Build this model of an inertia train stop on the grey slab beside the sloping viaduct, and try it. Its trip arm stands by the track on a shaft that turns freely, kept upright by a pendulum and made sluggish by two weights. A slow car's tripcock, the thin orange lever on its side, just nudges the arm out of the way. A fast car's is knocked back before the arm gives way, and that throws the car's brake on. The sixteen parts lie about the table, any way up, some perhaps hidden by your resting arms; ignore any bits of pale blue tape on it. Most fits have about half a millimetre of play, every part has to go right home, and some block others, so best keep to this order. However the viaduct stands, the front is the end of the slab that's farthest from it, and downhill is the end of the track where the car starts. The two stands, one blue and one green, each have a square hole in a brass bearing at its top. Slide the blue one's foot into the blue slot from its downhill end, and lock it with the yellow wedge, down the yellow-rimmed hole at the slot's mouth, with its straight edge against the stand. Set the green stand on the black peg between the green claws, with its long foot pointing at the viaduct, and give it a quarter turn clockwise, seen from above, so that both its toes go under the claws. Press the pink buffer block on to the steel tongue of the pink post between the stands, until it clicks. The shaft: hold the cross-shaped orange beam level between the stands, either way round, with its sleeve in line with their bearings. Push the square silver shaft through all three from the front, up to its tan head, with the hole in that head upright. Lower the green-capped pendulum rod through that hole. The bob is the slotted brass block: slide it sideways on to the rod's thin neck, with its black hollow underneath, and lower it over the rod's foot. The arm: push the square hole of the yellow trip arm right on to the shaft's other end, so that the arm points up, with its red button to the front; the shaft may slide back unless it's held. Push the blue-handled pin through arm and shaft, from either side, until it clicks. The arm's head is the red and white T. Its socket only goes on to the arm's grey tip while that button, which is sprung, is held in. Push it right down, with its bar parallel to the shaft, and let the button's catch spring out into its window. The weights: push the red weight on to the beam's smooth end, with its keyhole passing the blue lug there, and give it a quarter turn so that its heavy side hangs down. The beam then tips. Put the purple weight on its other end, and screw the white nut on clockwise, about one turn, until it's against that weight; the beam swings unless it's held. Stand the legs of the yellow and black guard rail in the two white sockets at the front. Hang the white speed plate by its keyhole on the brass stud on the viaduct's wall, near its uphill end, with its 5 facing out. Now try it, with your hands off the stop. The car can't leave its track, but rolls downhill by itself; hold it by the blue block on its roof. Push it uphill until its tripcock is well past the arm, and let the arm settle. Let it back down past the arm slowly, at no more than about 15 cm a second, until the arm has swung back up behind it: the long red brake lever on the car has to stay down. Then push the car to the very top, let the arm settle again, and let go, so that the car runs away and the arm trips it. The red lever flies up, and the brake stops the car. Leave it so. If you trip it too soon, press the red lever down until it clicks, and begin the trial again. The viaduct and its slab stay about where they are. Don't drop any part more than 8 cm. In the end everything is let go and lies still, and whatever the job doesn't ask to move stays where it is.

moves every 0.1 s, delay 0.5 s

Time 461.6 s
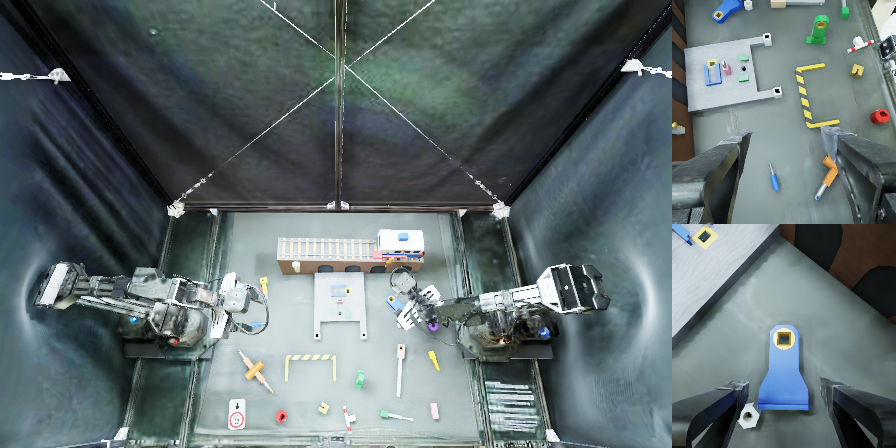C564 R554796320470590532426499433054 L455740300569572494490500400053

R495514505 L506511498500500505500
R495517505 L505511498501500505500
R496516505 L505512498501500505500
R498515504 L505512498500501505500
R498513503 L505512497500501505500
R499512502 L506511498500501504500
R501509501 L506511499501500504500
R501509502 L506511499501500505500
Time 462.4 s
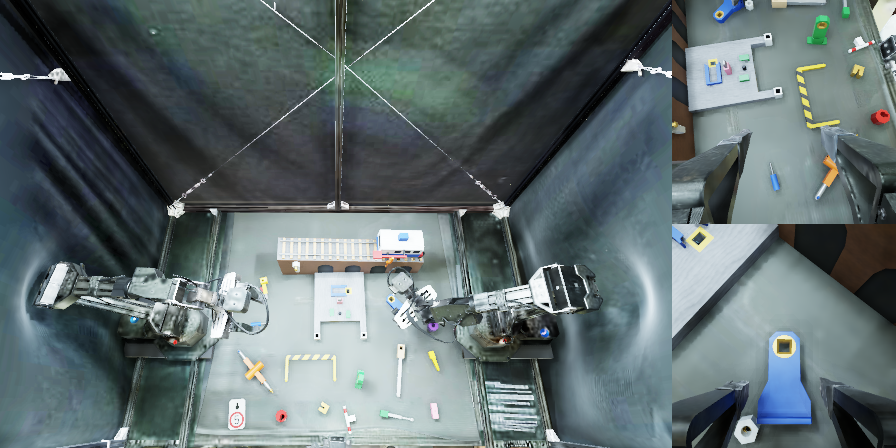C564 R552799322470590533425500434054 L455740301569572494491501400053

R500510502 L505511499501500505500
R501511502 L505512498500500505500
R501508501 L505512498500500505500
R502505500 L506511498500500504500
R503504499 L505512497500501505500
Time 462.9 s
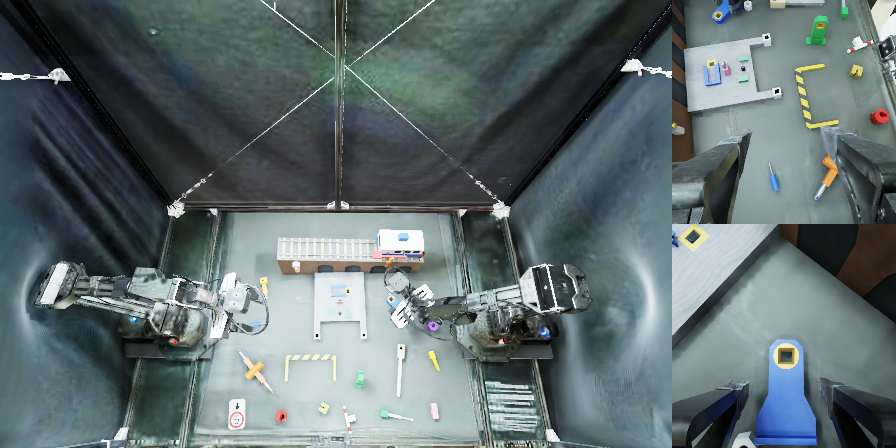C564 R551803323470589533426499433054 L455740300569572494490500400053

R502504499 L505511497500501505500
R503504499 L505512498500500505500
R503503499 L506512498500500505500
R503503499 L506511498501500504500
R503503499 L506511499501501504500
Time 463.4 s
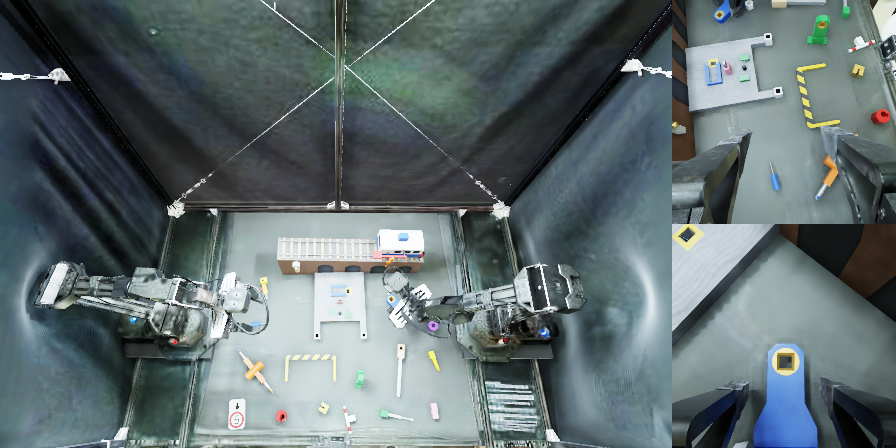C564 R550805324470589533426499433054 L455740300569572494491501400053

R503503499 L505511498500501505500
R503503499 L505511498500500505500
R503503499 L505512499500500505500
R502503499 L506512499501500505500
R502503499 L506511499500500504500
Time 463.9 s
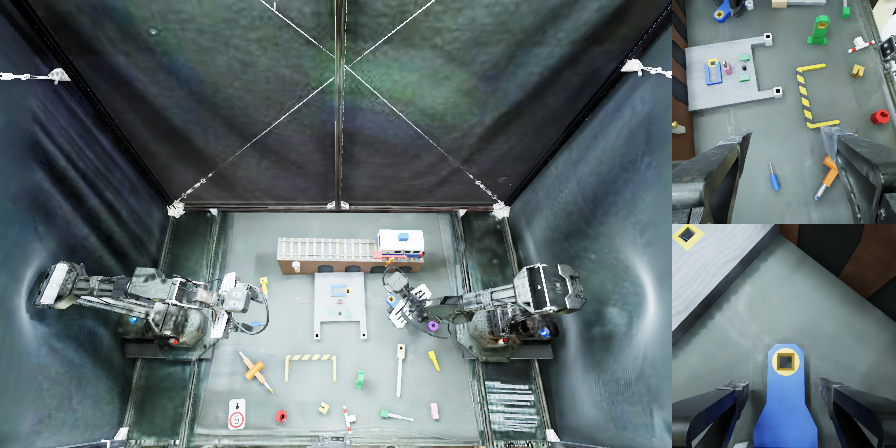C564 R550805324470589533426500433054 L455740300569572494491500400053

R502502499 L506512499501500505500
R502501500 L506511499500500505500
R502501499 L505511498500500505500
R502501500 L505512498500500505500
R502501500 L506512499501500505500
